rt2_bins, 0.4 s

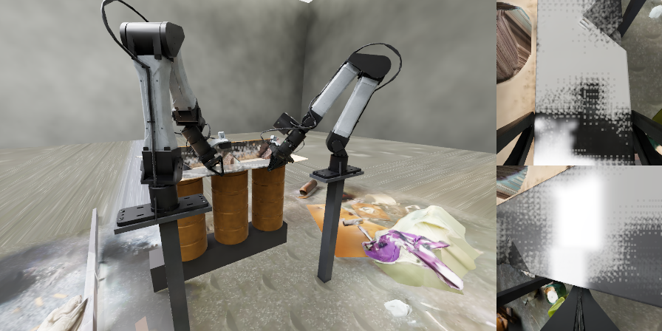R 175 -114 0, 38 47 -80, 0 -86 -51, 0. L 234 97 14, 5 -52 -85, -100 2 -7, 98. Camera -483 332 238, 85 -45 -28, -46 -89 -1

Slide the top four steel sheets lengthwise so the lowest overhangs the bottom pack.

0 128 128 128 128 128 128 255 128 129 128 129 128 128 0
